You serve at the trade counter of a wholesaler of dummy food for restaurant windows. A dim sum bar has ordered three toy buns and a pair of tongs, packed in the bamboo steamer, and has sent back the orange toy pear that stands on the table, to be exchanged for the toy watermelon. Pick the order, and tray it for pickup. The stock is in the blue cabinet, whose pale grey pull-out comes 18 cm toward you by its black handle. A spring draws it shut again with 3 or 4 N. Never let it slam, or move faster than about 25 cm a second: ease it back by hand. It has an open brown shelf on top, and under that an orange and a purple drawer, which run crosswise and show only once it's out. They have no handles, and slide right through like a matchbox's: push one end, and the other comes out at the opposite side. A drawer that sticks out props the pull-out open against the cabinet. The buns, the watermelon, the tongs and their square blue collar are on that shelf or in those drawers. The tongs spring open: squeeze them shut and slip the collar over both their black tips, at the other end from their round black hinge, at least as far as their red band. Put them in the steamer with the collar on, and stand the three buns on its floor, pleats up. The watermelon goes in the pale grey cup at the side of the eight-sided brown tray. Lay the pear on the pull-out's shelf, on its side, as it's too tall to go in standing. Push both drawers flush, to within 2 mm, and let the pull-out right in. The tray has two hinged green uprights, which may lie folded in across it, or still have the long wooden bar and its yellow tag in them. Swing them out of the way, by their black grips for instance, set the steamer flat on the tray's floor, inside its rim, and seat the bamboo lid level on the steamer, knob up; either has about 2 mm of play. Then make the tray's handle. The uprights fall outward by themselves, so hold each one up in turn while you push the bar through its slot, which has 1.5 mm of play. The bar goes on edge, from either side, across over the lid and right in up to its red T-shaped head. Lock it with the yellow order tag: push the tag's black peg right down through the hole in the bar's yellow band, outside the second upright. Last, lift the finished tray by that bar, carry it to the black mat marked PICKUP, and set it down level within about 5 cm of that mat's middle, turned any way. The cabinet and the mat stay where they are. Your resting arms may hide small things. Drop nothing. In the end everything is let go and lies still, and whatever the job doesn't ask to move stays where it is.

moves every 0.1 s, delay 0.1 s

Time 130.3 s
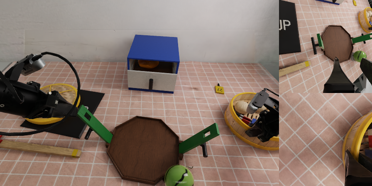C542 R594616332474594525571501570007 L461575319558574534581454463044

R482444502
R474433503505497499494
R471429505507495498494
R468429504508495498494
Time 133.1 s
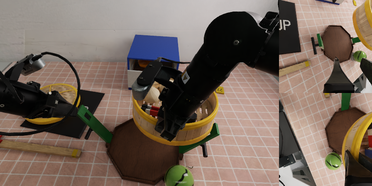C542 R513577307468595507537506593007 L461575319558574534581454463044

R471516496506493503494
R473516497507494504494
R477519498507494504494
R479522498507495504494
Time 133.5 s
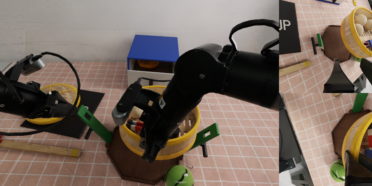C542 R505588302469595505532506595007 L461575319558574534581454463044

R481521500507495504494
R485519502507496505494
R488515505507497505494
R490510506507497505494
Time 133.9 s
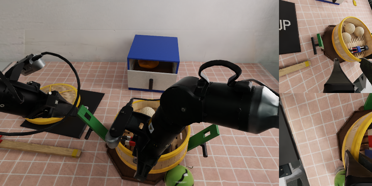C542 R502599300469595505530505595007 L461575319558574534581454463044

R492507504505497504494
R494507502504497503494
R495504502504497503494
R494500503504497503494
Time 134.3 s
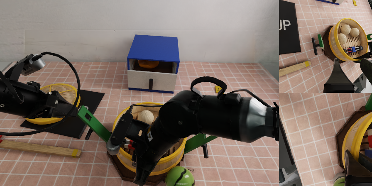C542 R502606301468594507530503595007 L461575319558574534581454463044

R493498503504497503494
R492497503504497504494
R493497504504498504494
R493497505503498504494
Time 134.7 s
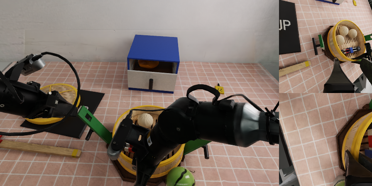C542 R502609300468594507529502596007 L461575319558574534581454463044

R494495505503498503494
R494493504503498503494
R495492504503498503494
R495492504503499503494
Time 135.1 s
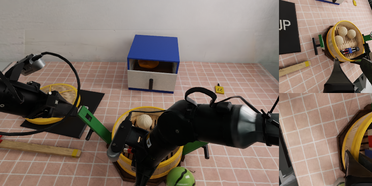C542 R501610300467594507528503596007 L461575319558574534581454463044

R495492504503498503494
R495492504503498503494
R495492504503498503494
R495492504503499503494
R496493504503499502494
R497494503
R498495502
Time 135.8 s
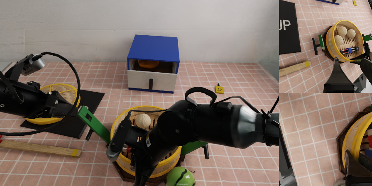C542 R500610301466594508527502596007 L461575319558574534581454463044

R498495502
R499495502
R499495502
R499496502
R499497501
hold
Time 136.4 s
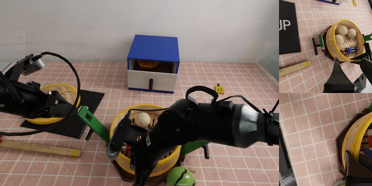C542 R500609301465593508527501596007 L461575319558574534581454463044

hold
hold
hold
R500497498499500503494
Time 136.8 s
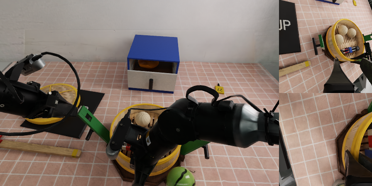C542 R500608301465593509527501596007 L461575319558574534581454463044

R500493496499500506494
R501490494498499509494
R501491494497500510494
R502496496498500506494
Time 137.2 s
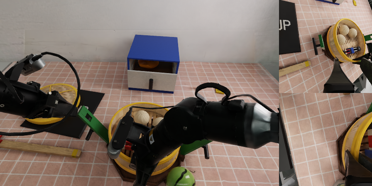C542 R500605300459591508526503597007 L461575319558574534581454463044

R501500498499501503494
R501507499
R501514500
R500517500
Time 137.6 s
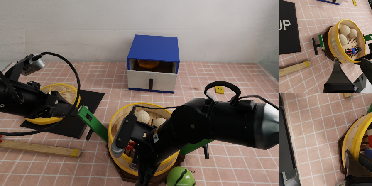C542 R500604300456589508526504596007 L461575319558574534581454463044

R500518499499500499494
R499518499
R500518499499500497494
R503515499
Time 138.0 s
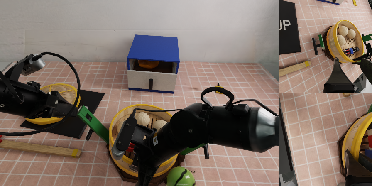C542 R499607300456589509527504596007 L461575319558574534581454463044

R506512499
R509511500
R510510500
R508508501
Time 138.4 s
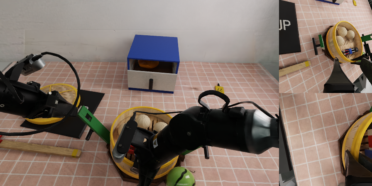C542 R501609300457590508526504596007 L461575319558574534581454463044

R505505501
R502506501500501498494
R500509500500501496494
R499509500500501496494
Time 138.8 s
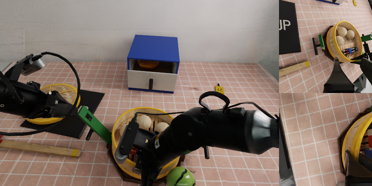C542 R502610300458590508526503596007 L461575319558574534581454463044

R499512500500501495494
R499514500500500495494
R499515499500500494494
R500513499499500495494
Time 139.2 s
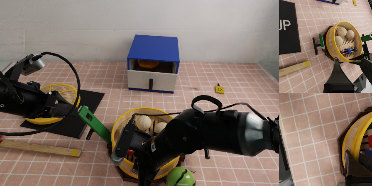C542 R501612300462592510527501596007 L461575319558574534581454463044

R501510499499500497494
R502508499
R502507499
R502507499
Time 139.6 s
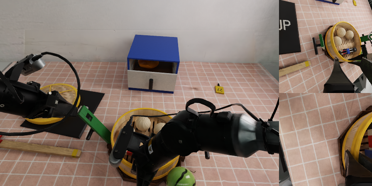C542 R500613300463592510527500596007 L461575319558574534581454463044

R502507499
R502506499
R501505499
R501503499
R501502499
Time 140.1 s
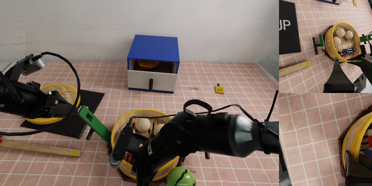C542 R501614300464593510527500596007 L461575319558574534581454463044

R501502499
R501502499
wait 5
R500501499499500499516 L491505511497497502500
R500501499499500499516 L482511521494494505500
R500501499499501499511 L476513527493492507500
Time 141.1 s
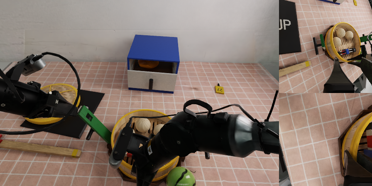C542 R500614300464593510526500597015 L460576320557575533581454465044

R503503498 L472514530492491509500
R503504498 L470514532493491510500
R503503497 L468514534494491510500
R503503497 L476509524497493507500
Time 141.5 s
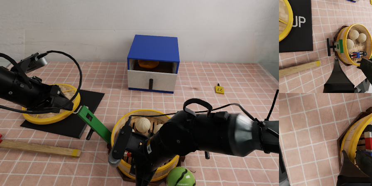C542 R500614301463592511526499597021 L453581329548583529587457476044

R503503498 L477509525497493508500
R502503498 L475510528497493509500
R501502499 L470512534496491510500
L477508524498493508500
